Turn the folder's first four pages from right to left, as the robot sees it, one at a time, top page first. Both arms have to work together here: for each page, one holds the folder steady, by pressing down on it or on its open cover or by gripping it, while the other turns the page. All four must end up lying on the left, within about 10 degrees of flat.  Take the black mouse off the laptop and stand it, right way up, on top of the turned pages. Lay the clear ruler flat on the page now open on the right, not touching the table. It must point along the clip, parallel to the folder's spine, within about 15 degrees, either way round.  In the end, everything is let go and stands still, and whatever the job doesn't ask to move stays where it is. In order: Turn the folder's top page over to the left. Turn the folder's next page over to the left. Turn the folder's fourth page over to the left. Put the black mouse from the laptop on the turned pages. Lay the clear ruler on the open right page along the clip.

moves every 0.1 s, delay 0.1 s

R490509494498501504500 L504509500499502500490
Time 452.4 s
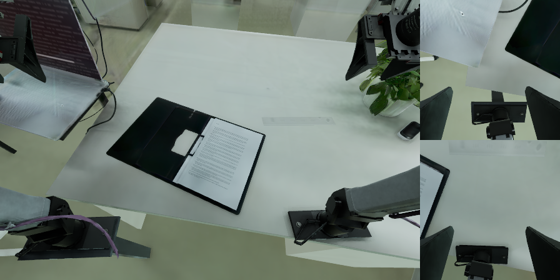C555 R595564345497588547600501505087 L396565337498589545600499507087

R479519488497503507500 L507517500499504500490
R470522484497504510500 L511522499499506500494
R466517481499505512493 L513521497500507501489
R465516481499506514493 L514519496501508501489
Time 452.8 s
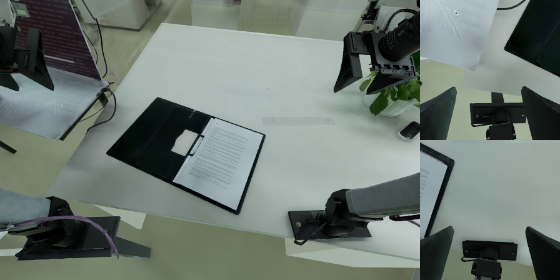C555 R590573341493591540600506503086 L398573338500591541600498505075

R463518481499507515500 L514520496501509502494
R472511487499505512500 L511513496501507502500
R471511487499506512500 L511515497500508501487
R469514487499506512500 L512519498501508502487
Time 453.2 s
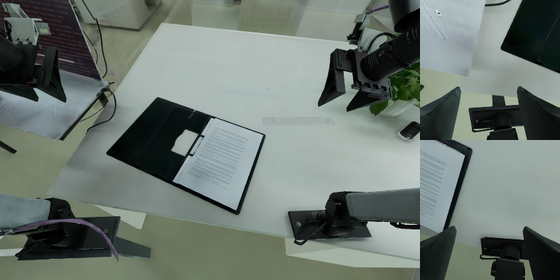C555 R581580336485592537599517498081 L401580337502592540600498498065

R464519482498506514500 L514525497500510502492
R473511486499505512500 L511517496500508501500
R473511486498505512493 L510517497500508501486
R469513486498505513493 L513520499501509501486
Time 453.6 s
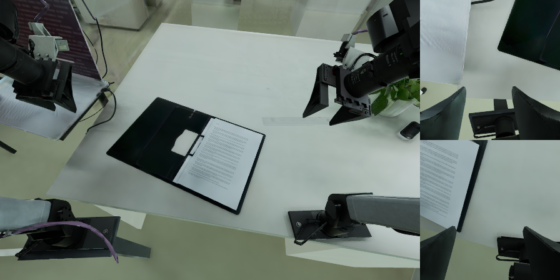C555 R573587331478591534596526493079 L405589337505593538600499492052

R464519482496506514500 L516527498500511501492
R473511486497505512500 L512519497500509501500
R473511486497506512500 L512518497500509501486
R470514486498506513500 L514520499501509501486
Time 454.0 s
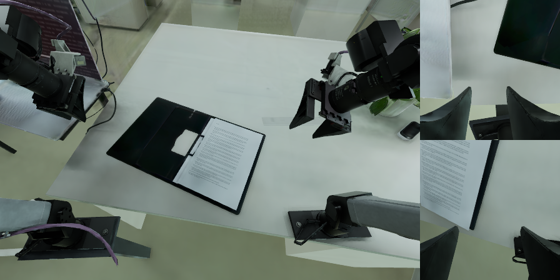C555 R564594326470590531593535488075 L408598337507593535599499484038

R465519481496506514500 L516527498500510501492
R474511485496506512500 L512519497500508501500
R473511486496506512492 L511519498500508501487
R470514486497506513492 L512523500501509501487
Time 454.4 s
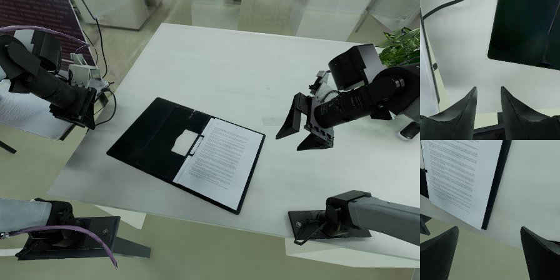C555 R556602321463588530588544483073 L412606337509594534597499477025

R466519481495506514495 L514530498499510501493
R475512484494506511500 L511522497498508501500
R476513485494506511500 L511524498498508500492
R473516487495506512500 L511528500499508500492
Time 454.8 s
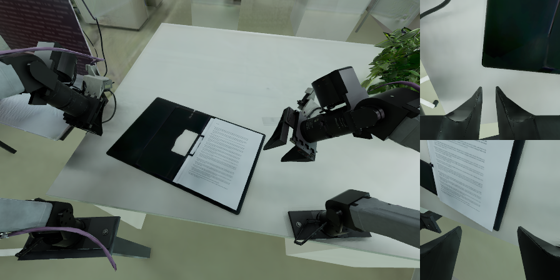C555 R547609317455585528583551478067 L415614338510594533596500470013

R470522482494506513500 L513535497497509500500
R478515485494505510500 L511526496496508500500
R483517488495505508495 L509526496497507500494
R485519493497505508495 L508525499499506500494
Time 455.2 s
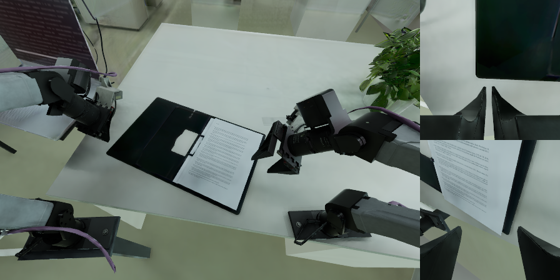C555 R540617312448581526577558472066 L418624338511594531594500465003

R487523492497504506500 L508528497498506500500
R490520492496503505500 L507525496498505500500
R491515495497503504500 L506519497498505500500
R495513497498502502500 L505516497499504499500
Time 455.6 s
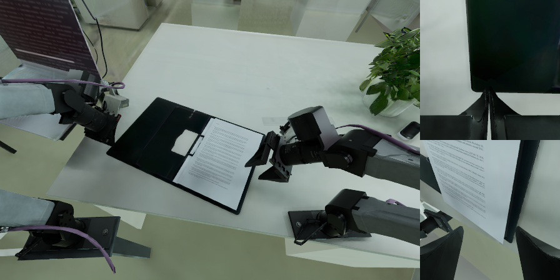C555 R536625310444578526572562469063 L419632338512595530593500462000

R497511498 L504514498499503499500
R498509499 L504513497499503499500
R497505500 L504509498499503499500
R497503501 L504509498499503499500
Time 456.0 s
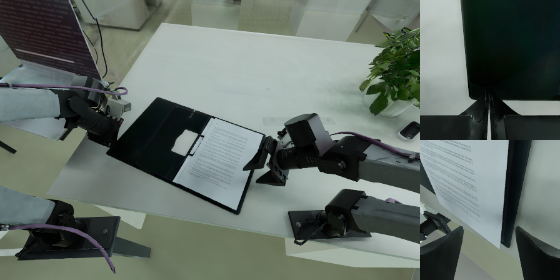C555 R535629309443578525571562467063 L419635338512595530592500462000

R496502502 L504509498499503499500
R495502501500500501500 L504511497499503499500
R495502501 L504512497499503499500
R496500501 L504509498499503499500
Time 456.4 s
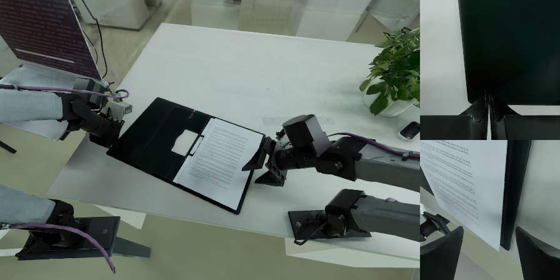C555 R535630310443578525571562467063 L419638338512595530592500462000

R497499501 L504508497499503499500
R497498501 L504508497499503499500
R497498501 L504508497499503499500
R497498501 L504508497499503499500
R497498501 L504508497499503499500
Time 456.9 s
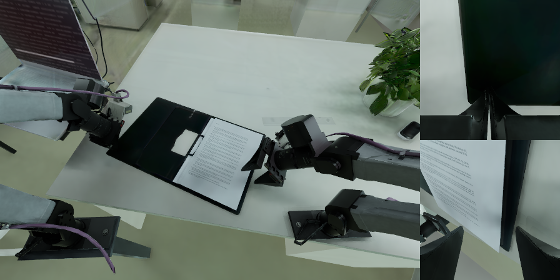C555 R534630310443578525571562466063 L419638338512595530592500462000

R498499500 L504508497499503499500
L504508497499503499500
L504508497499503499500
L504508497499503499500
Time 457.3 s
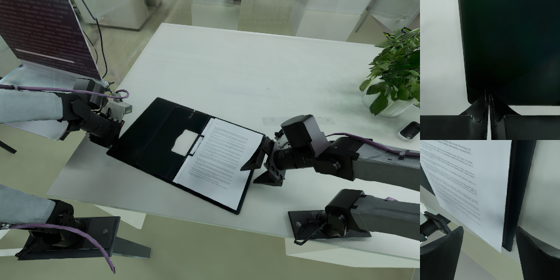C555 R534630310443578525571563467063 L419638338512595530592500462000

L504508497499503499500
L504508497499503499500
L504508497499503499500
L504508497499503499500
R497501502500499501500 L504509497499503499500
R494504504499499502500 L504510497499503499500
R493507504498499502500 L504512497499503499500
R493508503497499502500 L504513497499503499500
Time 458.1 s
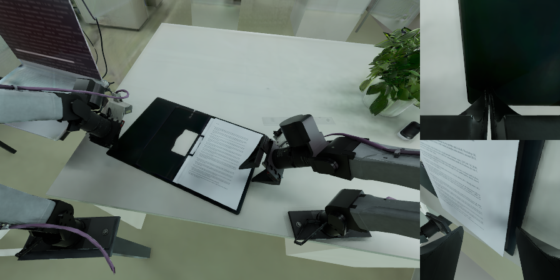C555 R533631312442577526570564468063 L419638338512595530592500462000

R494505501497498502500 L504513497499503499500
R494502500497498502500 L504513497498503499500
R495499500498498503500 L504513497498503499500
R495498500498499503500 L504513497498503499500
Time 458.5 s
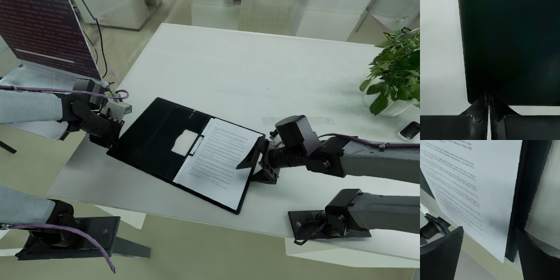C555 R531633313441577525570564468063 L419638338512594531592500462000

R496495500499499503500 L504513497498503499500
R497494501500499503500 L504513497498503499500
R496489502502499504500 L504513497498503499500
R495484503504499505500 L504513497498503499500
R490473507507499510500 L504513497498503499500
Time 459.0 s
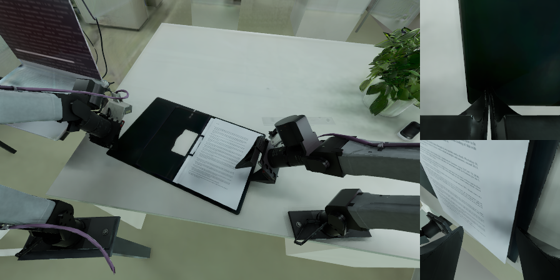C555 R530632313440575526568566468063 L419638338512594531592500462000

R486465509509499514500 L504513497498503499500
R480459507506499513500 L504513497498503499500
R477459503501500509500 L504513497498503499500
R473456503499500507500 L504513497498503499500
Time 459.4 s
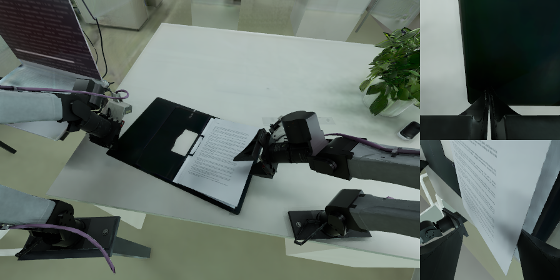C555 R526624315432567531562574474063 L419638338512594531592500462000

R468451512501501507500 L504513497498503499500
R467453518503502507500 L504513497498503499500
R467457520502502506500 L504513497498503499500
R478470515501502503500 L504512497498503499500
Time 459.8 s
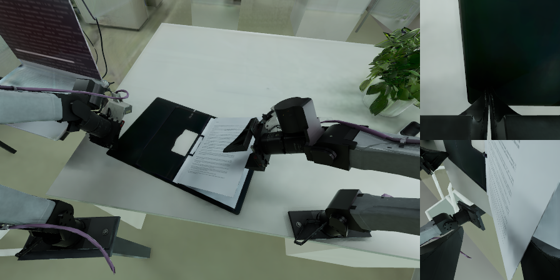C555 R517612316428562530557578475063 L419638338512594531592500462000

R477471516502502504500 L504513497498503499500
R473469517502502505500 L504513497498503499500
R467465519503501506500 L504513497498503499500
R463461521504501508500 L504513497498503499500
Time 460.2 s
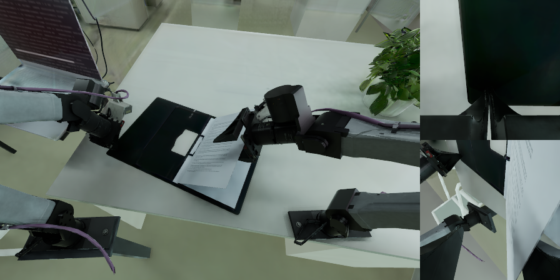C555 R510606320427561531555580474063 L419638338512594531592500462000

R462461522505501508500 L504513497498503499500
R463463521504502508500 L504513497498503499500
R464464521504502507500 L504513497498503499500
R463464521504502507500 L504513497498503499500
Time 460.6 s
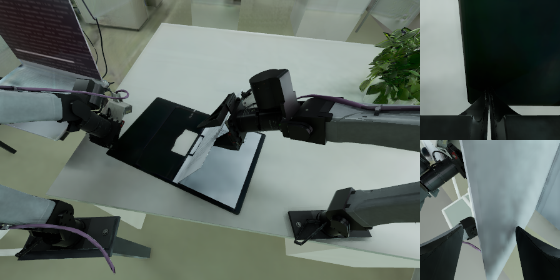C555 R498597325423555532550584477063 L419638338512594531592501462000

R461464522504501508500 L504513497498503499500
R471471518503501506500 L504513497498503499500
R470479518503501506500 L504513497498503499500
R465484520503501506500 L504512497498503499500
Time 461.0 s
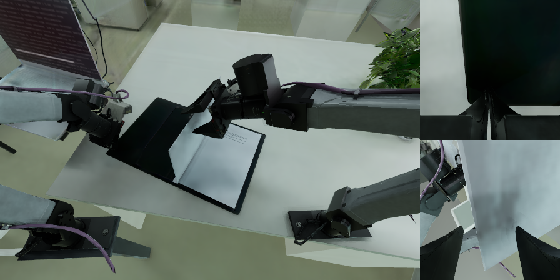C555 R488591330420550534545587479063 L419638338512594531592501462000

R467488518503501505500 L504513497498503499500
R466494518503501505500 L504513497498503499500
R464496520503501506500 L504513497498503499500
R467496518503501505500 L504513497498503499500
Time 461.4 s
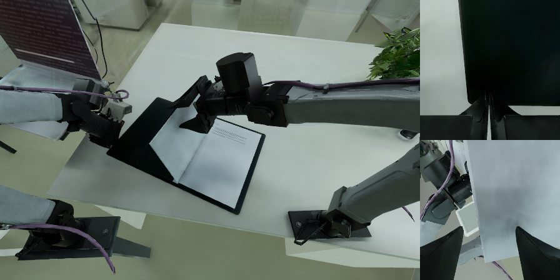C555 R478591335418545535541589481063 L419638338512594531592501462000

R493502506500501500500 L504513497498503499500
R515502496500501497500 L504513497498503499500
R529503490499500496500 L504513497498503499500
R526501492500500496500 L504513497498503499500
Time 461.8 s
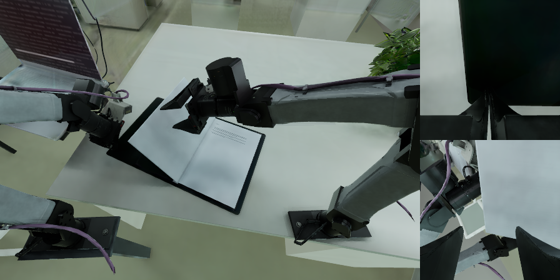C555 R475595335419547535542588479063 L419638338512594531592501462000

R527500492500500496500 L504513497498503499500
R532504490500500495500 L504513497498503499500
R539509487499500494500 L504513497498503499500
R527502492500499496500 L504513497498503499500
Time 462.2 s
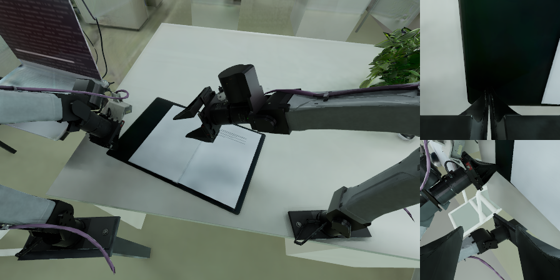C555 R485599331422553534547585476063 L419638338512594531592501462000

R527503492500499496500 L504513497498503499500
R531507489499499495500 L504513497498503499500
R539512485498499493500 L504513497498503499500
R527504491500498496500 L504513497498503499500
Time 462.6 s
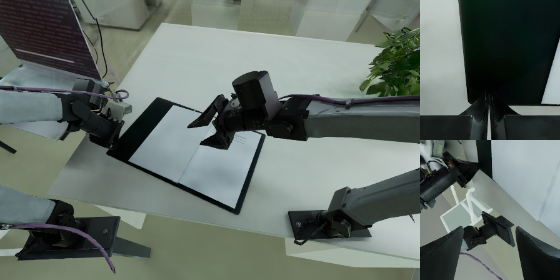C555 R495603327427559533553581473063 L419638338512594531592501462000

R526503490500498496500 L504513497498503499500
R530507487499498495500 L504513497498503499500
R538512483498498493500 L504513497498503499500
R526506490499498496500 L504513497498503499500
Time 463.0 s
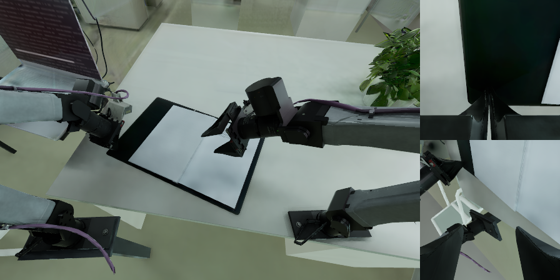C555 R505607323431565532558576471063 L419638338512594531592501462000

R525506490500498497500 L504513497498503499500
R529510487499498495500 L504513497498503499500
R537514483497498493500 L504513497498503499500
R525507489499498496500 L504513497498503499500
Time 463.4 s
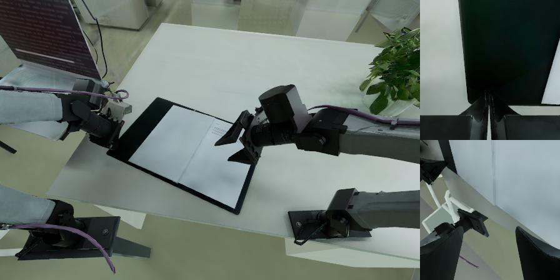C555 R514611318435570530563571469063 L419638338512594531592501462000

R523509490499497497500 L504513497498503499500
R526516487498497496500 L504512497498503499500
R533523484497498494500 L504513497498503499500
R526525486498497495500 L504513497498503499500
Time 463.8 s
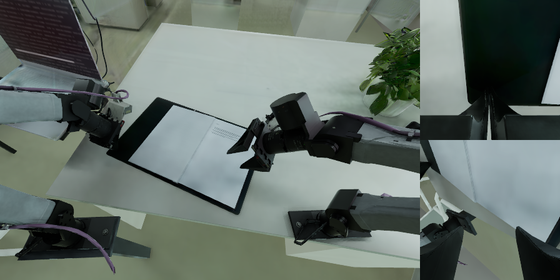C555 R523616315440574528567567467063 L419638338512594531592501462000

R518525490499497497500 L504513497498503499500
R513524493499497498500 L504513497498503499500
R509519496 L504513497498503499500
R507515497 L504513497498503499500
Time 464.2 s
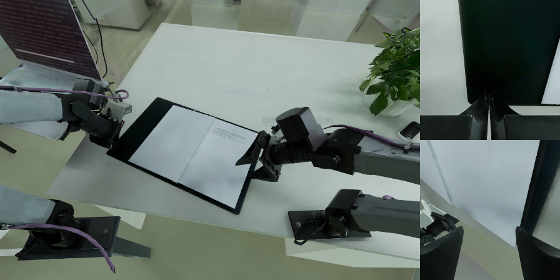C555 R530625311443578527570563466063 L419638338512594531592501462000

R505511497 L504513497498503499500
R504510497 L504513497498503499500
R502509498 L504513497498503499500
R501510499 L504513497498503499500
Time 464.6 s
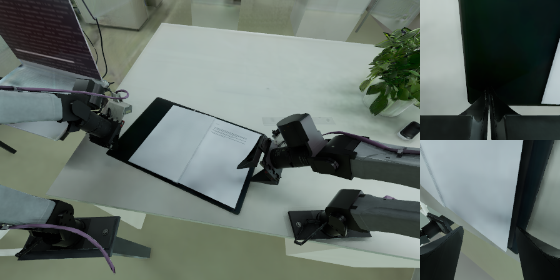C555 R531629311443577527570563467063 L419638338512594531592501462000

R501510499 L504513497498503499500
R500508500 L504513497498503499500
R498507501 L504513497498503499500
R498504500 L504513497498503499500
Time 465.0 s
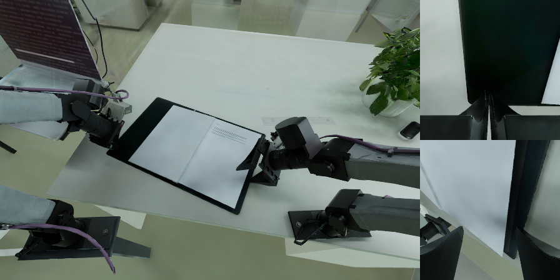C555 R531632311443577527570563467063 L419638338512594531592501462000

R500503499 L504513497498503499500
L504512497498503499500
L504513497498503499500
L504513497498503499500
L504513497498503499500
L504513497498503499500
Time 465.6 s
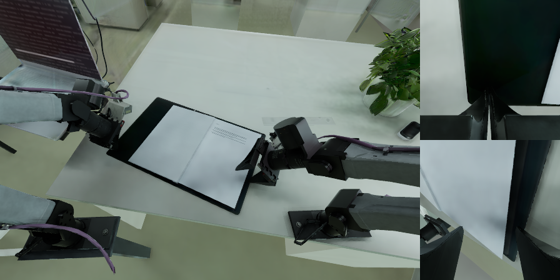C555 R530632311443578526570563467063 L419638338512594531592501462000

L504512497498503499500
L504513497498503499500
L504513497498503499500
L504513497498503499500
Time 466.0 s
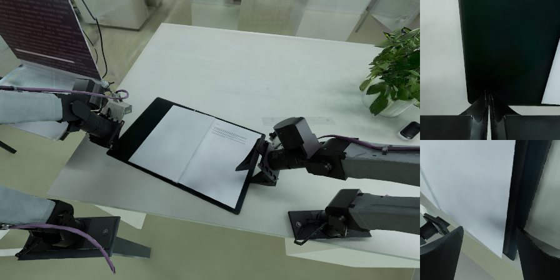C555 R530633311442577525570563468063 L419638338512594531592501462000

L504513497498503499500
L504513497498503499500
R498500502 L504513497498503499500
R496500503500500501500 L504513497498503499500
R494500504500499502500 L504513497498503499500
R493498504500499503500 L504513497498503499500
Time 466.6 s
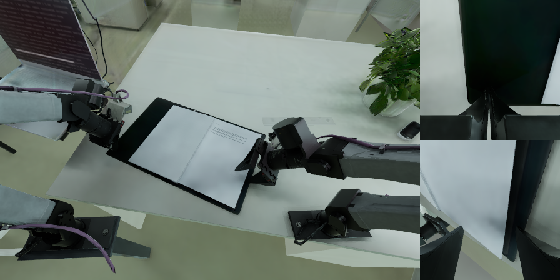C555 R530633311442577525570563468063 L419638338512594531592501462000

R494498503 L504513497498503499500
R495497502 L504513497498503499500
R496494502501500502500 L504513497498503499500
R496491503502500503500 L504513497498503499500
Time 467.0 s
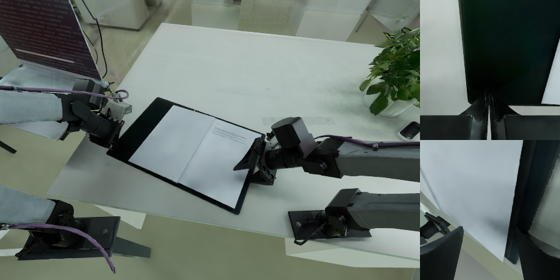C555 R529634312441577524570564468063 L419638338512594531592501462000

R495486504504500504500 L504513497498503499500
R494482506505500506500 L504513497498503499500
R489471509508500510500 L504513497498503499500
R485464511510500514500 L504513497498503499500
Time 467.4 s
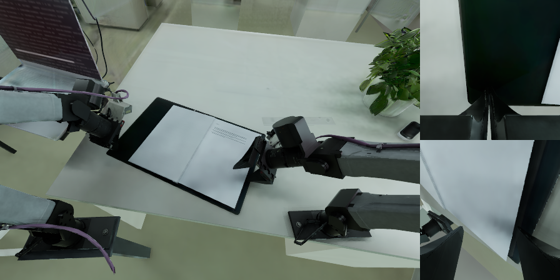C555 R528631313438574526568567470063 L419638338512594531592501462000

R480458509507501512500 L504513497498503499500
R477457506501501509500 L504513497498503499500
R475457506499502507500 L504513497498503499500
R468451513502502508500 L504513497498503499500
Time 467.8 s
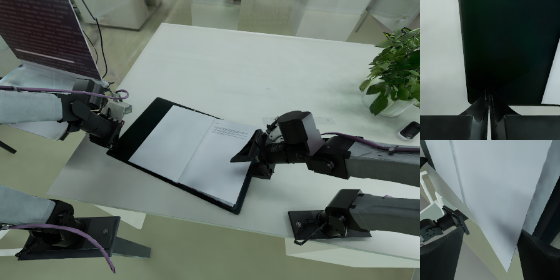C555 R524623315432567530561574474063 L419638338512594531592501462000

R467454516502502507500 L504513497498503499500
R466457518502502506500 L504513497498503499500
R466460518502503506500 L504513497498503499500
R465461518503503506500 L504513497498503499500
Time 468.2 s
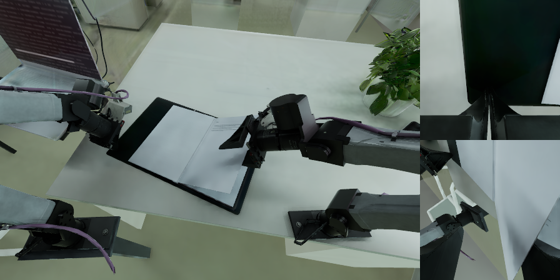C555 R514611318427562530556579475063 L419638338512594531592501462000

R466463518503503506500 L504513497498503499500
R465462519504503507500 L504513497498503499500
R463460520504503508500 L504513497498503499500
R463460520504503508500 L504513497498503499500
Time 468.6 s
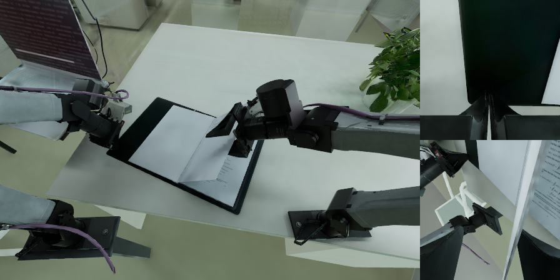C555 R504603323425558531553581476063 L419638338512594531592501462000

R462461520504502508500 L504513497498503499500
R461461519504502508500 L504513497498503499500
R460461519504502509500 L504513497498503499500
R471467514504502507500 L504513497498503499500
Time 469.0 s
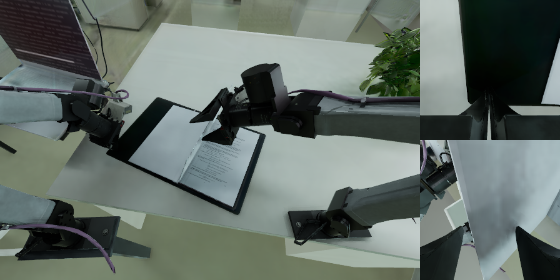C555 R493596328421553532548585478063 L419638338512594531592501462000

R469475515503503507500 L504513496498503499500
R463481517503503507500 L504513497498503499500
R466485515503502506500 L504513497498503499500
R466491516502502505500 L504513496498503499500
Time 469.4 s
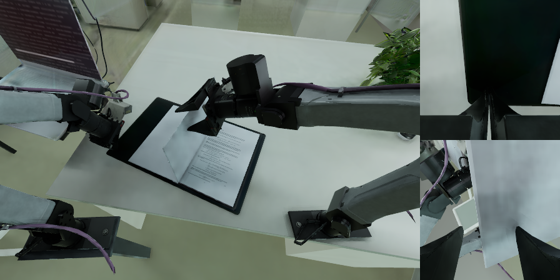C555 R484592333419547534543588481063 L419638338512594531592501462000

R462492518503502506500 L504513497498503499500
R465491515503502506500 L504513497498503499500
R491497502500502501500 L504513497498503499500
R513498493499502498500 L504513496498503499500
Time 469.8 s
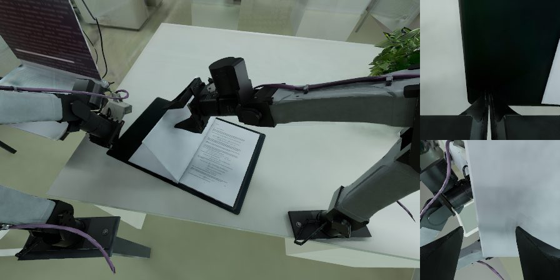C555 R475595337417545534541589482063 L419638338512594531592501462000

R526500487499502496500 L504513497498503499500
R535503484498502495500 L504513497498503499500
R537502484499502495500 L504513497498503499500
R536503485499502494500 L504513497498503499500
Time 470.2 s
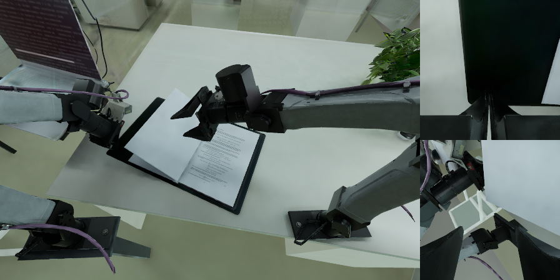C555 R483599332421551533546586478063 L419638338512594531592501462000

R536505484499501494500 L504513496497503499500
R536506484500501494500 L504513497498503499500
R537507485499500494500 L504513497498503499500
R536507484499500494500 L504513497498503499500
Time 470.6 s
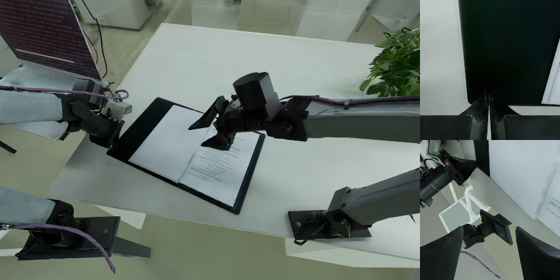C555 R495604327426559532553580474063 L419638338512594531592501462000

R536508484499500494500 L504513497498503499500
R535508483499499494500 L504513496498503499500
R535509483499499494500 L504513496498503499500
R535510483499499494500 L504513497498503499500
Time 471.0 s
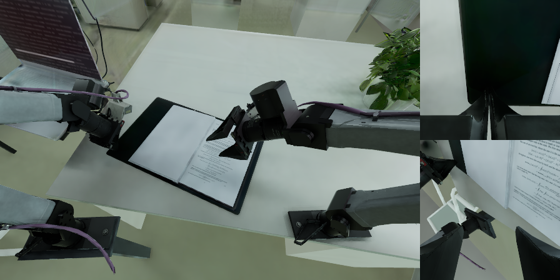C555 R508609321432567530560574471063 L419638338512594531592501462000

R534511483499499493500 L504513497498503499500
R533514484499499494500 L504513496497503499500
R532517485499499494500 L504513496498503499500
R531520484499499494500 L504513497498503499500
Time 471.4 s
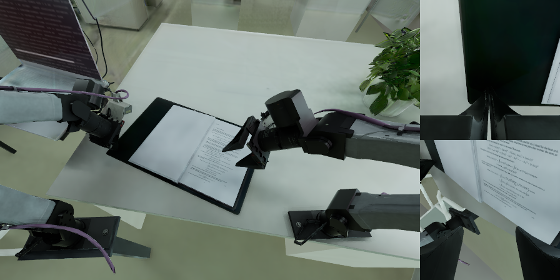C555 R520615316438573528566568468063 L419638338512594531592501462000

R523523487499499495500 L504513496498503499500
R516523491500499497500 L504513497498503499500
R511523494 L504513496497503499500
R508518496501499499500 L504513497498503499500
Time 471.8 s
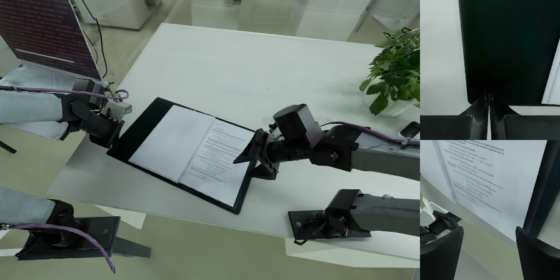C555 R528624312442577526570563467063 L419638338512594531592501462000

R506514497 L504513497498503499500
R504509498 L504513497498503499500
R502509499 L504513496497503499500
R501508499 L504513496497503499500
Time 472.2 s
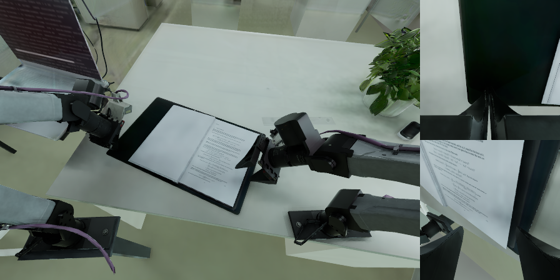C555 R530629311442577526570563468063 L419638338512594531592501462000

R501509499 L504513497498503499500
R501508499 L504513497498503499500
R499507501499500499500 L504513497497503499500
R497506502 L504513497498503499500
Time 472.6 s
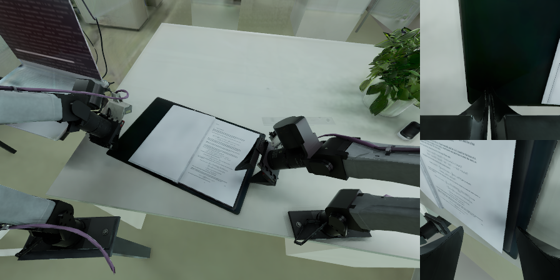C555 R530632311442578526571563468063 L419638338512594531592501462000

R497504502 L504513497498503499500
R497500501 L504513496497503499500
R498499501 L504513496497503500500
R499498501 L504513497498503499500
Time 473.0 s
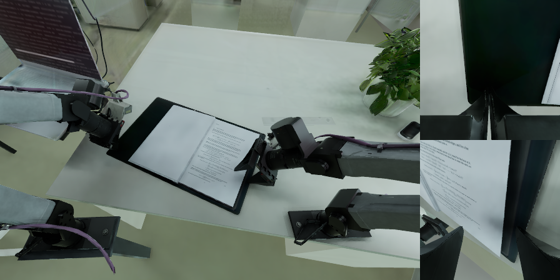C555 R530633311443578525571562467063 L419638338512594531592501462000

R499498501 L504513497498503499500
R499498501 L504513496498503499500
R499498501 L504513496497503499500
R499498501 L504513497497503499500
R499498501 L504513497498503499500
R499498501 L504512497498503499500
R499498501 L504513496497503499500
R499498501 L504513497498503499500
R499498501 L504512497498503499500
R495498502500499502500 L504513497498503500500
R492497504500499504500 L504513497498503499500
R491498505501499504500 L504513496497503499500
R492498504500499504500 L504513496497503499500
R494499503499499503500 L504513497498503499500
R495499502 L504513497498503499500
